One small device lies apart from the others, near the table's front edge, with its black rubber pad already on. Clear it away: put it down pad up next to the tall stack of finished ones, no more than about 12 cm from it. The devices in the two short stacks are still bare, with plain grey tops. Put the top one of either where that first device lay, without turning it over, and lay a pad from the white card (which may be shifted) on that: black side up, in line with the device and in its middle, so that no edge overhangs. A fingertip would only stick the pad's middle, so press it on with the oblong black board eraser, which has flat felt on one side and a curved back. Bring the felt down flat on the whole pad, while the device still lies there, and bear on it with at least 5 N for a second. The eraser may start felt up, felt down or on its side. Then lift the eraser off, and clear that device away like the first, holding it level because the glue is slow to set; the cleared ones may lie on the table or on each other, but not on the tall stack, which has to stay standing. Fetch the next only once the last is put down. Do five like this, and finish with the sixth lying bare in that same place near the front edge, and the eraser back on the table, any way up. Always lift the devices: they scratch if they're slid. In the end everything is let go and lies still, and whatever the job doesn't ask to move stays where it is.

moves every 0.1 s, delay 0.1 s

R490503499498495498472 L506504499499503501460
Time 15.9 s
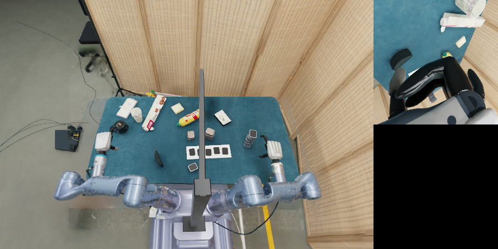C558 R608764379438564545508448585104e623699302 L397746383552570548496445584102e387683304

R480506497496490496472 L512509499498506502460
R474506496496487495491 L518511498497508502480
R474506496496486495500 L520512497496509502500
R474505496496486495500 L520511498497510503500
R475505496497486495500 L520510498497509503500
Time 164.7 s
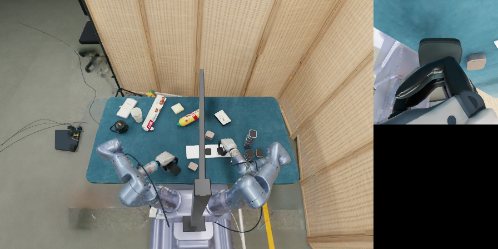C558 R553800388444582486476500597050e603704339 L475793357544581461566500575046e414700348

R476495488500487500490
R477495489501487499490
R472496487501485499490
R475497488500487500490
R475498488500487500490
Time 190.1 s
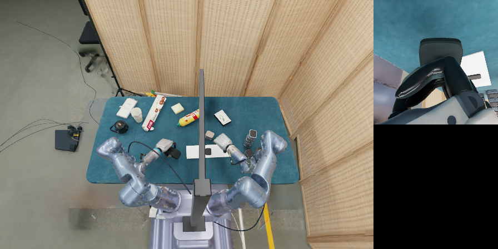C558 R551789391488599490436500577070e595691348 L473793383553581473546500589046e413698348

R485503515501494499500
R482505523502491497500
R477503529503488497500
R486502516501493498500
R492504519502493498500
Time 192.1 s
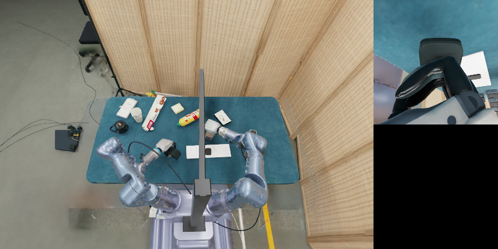C558 R539795423498600497412499548070e579702354 L473793383553581473546500589046e413698348

R501504499
R501502499
hold
hold
R501510500
R502519500
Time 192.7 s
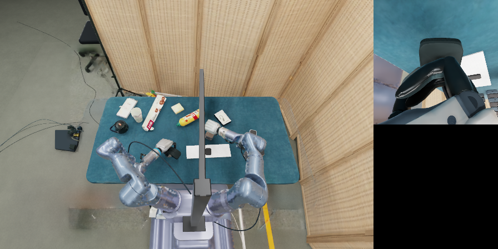C558 R538796423498600497412499548071e579703354 L473793383553581473546500589046e413698348

R501522498
R500519499
R500512499500499499492
R501508499500499499492
R501504500500500500482
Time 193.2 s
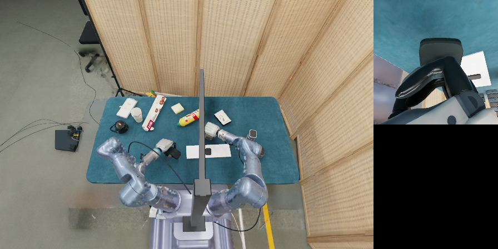C558 R539804422498600496412500548070e576712351 L473793383553581473546500589046e413698348

R501502499500500500485
R500501499500500500484
R500501500500500500486
R500496500500500500486
R501492499500500500486
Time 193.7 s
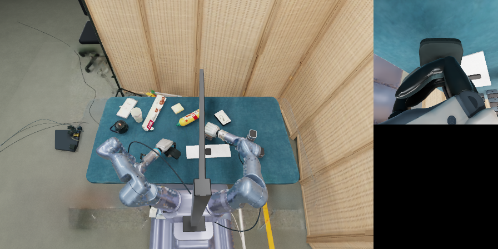C558 R539805422498600496412500548057e577711351 L473793383553581473546500589046e413698348

R498483496
R495475494
R489479484
R485487476
R482493470
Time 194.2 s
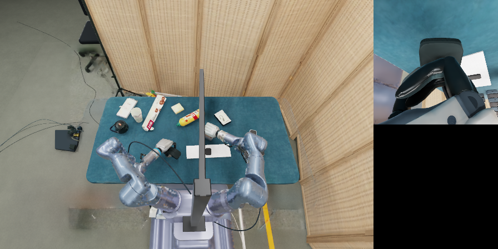C558 R536798416499600498412501547057e580702354 L473793383553581473546500589046e413698348

R482494470
R482495471
R483497470
R490498482
R490499482
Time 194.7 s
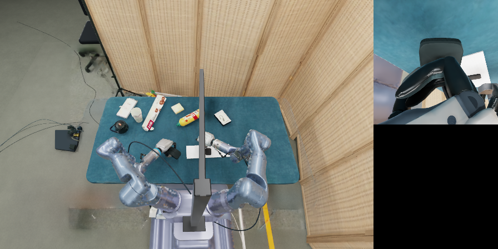C558 R527797399498600496412500547057e582699354 L473793383553581473546500589046e413698348

R486500476
R481502467
R488501480
R489502481
R486503475
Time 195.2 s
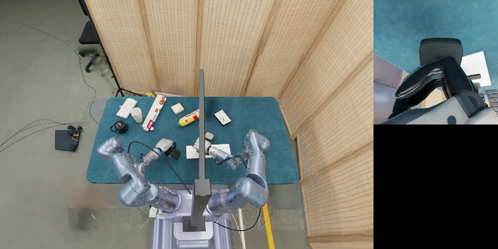C558 R521797389499600498412500548057e581702353 L473793383553581473546500589046e413698348

R480505465
R488502480
R489504481
R487507477
R482509468
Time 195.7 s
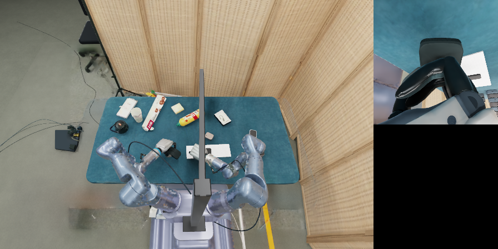C558 R514800375499600497412500547057e578709352 L473793383553581473546500589046e413698348

R489506480
R492508486
R494511488
R494512487
R495509490
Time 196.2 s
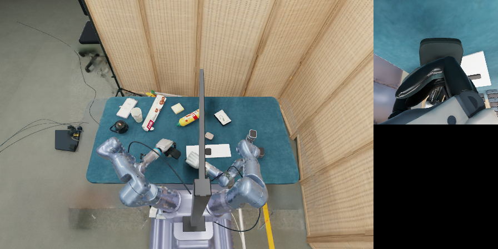C558 R509804366498600496412500548057e575717350 L473793383553581473546500589046e413698348

R496507493
R498504495
R500505499
R501506500
R501508500
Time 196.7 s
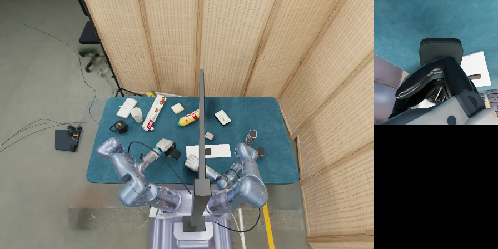C558 R508807365498600497412500548057e573721348 L473793383553581473546500589046e413698348

R500507499
R500506499
R500505499
R500503500
hold
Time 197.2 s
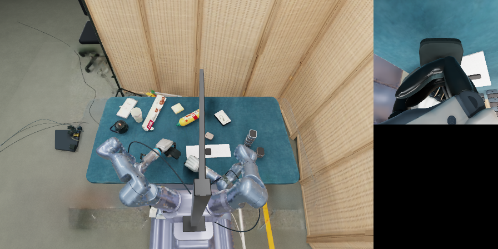C558 R508809365498600497412500548057e573722347 L473793383553581473546500589046e413698348

Re504502497
Re504502497
hold
hold
hold
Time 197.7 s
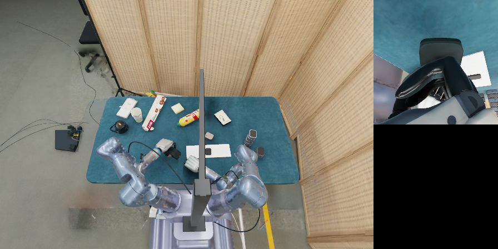C558 R508810364498600496412500548057e574723346 L473793383553581473546500589046e413698348

hold
hold
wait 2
R500500500500500499514
hold
R500500499500500500516
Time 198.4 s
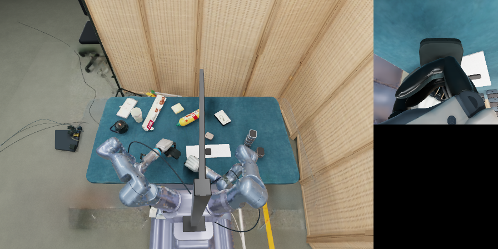C558 R508810365499600497412500548060e574722346 L473793383553581473546500589046e413698348

R500500499500500500510
R500496499500500500509
R500492499500500500507
R500485501500500500505
R500480501
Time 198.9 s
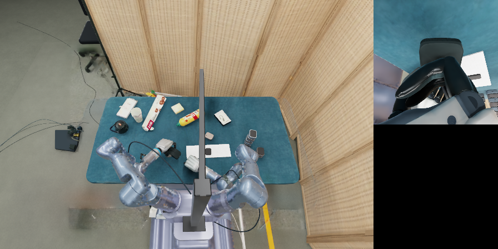C558 R508807364498600496412500548069e575721347 L473793383553581473546500589046e413698348

R505478507499503501495
R510478512498506501495
R519483520497510502500
R523489524495513504500
R519495519496510502500
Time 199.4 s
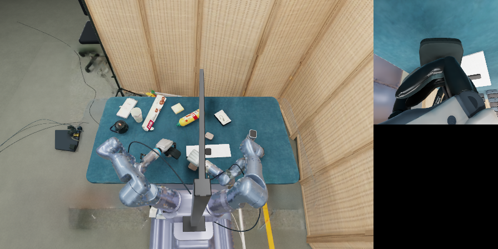C558 R514797371493599491419500559069e580713350 L473793383553581473546500589046e413698348

R516497515496511503500
R516498515494514505500
R519499519494517506500
R517500518494517506500
R517501516494517506500
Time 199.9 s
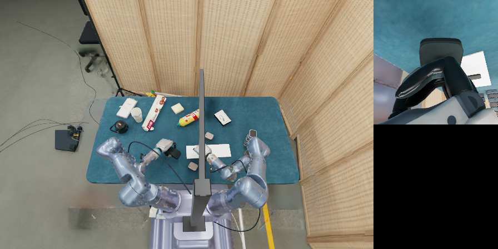C558 R522796379483597485434500575069e585710349 L473793383553581473546500589046e413698348

R516501515495517507500
R514502514496517507500
R513503513496517507500
R511504511496517508500
R511504510497517508500
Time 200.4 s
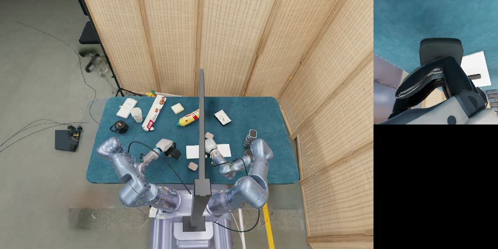C558 R529797386466593485460500592069e589712346 L473793383553581473546500589046e413698348

R511505510497517508500
R510506509497517508500
R506504505499510505500
R504505503499509505500
R504506504499511506500
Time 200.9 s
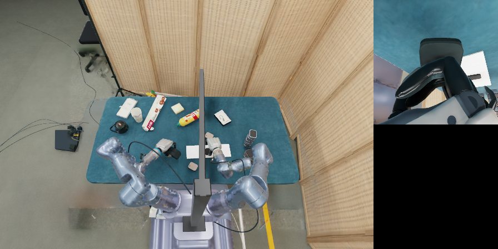C558 R533799391450586493486500599069e590718343 L473793383553581473546500589046e413698348

R505506504499510505500
R502506502500508504500
R501507501500507503500
R500508500499507503500
R501505500499504502500
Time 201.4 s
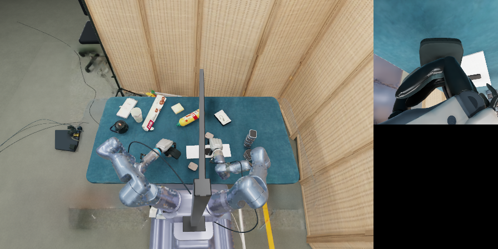C558 R535802392444583500499500600069e589722340 L473793383553581473546500589046e413698348

R501505499
R500505499
R499504498
R499502498
hold
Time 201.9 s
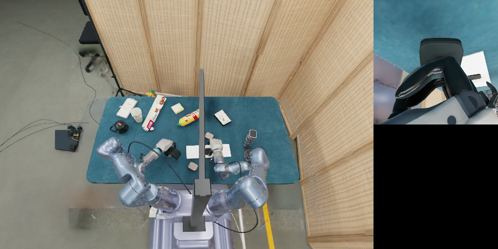C558 R535804392443582501502500600069e588724339 L473793383553581473546500589046e413698348

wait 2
R500509499
R499517499
R499517498
R499512499
R499506500
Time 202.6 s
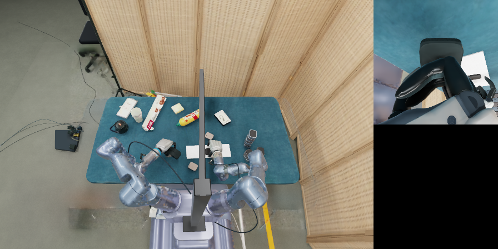C558 R535809392443582501502500600069e586727338 L473793383553581473546500589046e413698348

R499504499
R499502499501501500485
R500501499500501500485
R499501499500500500477
R500500500500500500482
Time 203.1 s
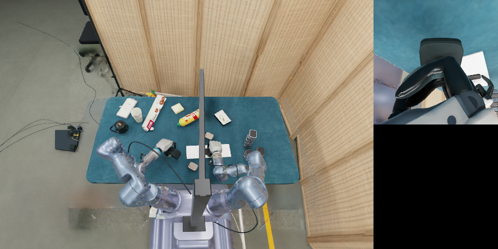C558 R535810392443582501503500600050e585728337 L473793383553581473546500589046e413698348

R500500500500500500487
R500500500500500500487
R500500500500500500487
hold
R500496500
R500491500
R499482500500496500490
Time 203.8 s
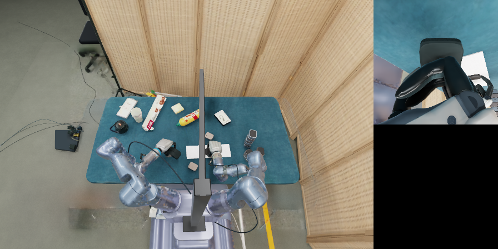C558 R535809391443582501502501600050e587726338 L473793383553581473546500589046e413698348

R498476499500492500490e513477511
R492479494501486500490
R487484487501482500490
R484489483500480500490
R483491483500480500490
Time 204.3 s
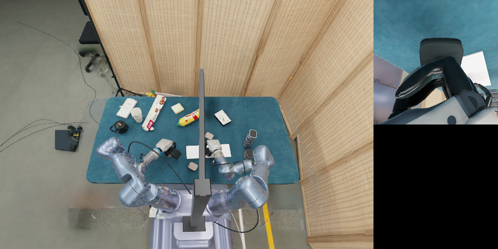C558 R530800386444582487477500597050e592717341 L473793383553581473546500589046e413698348

R483494482500480499490
R482495482500480499490
R482497482500481500490
R482498482501481500490
R482500481501480499490
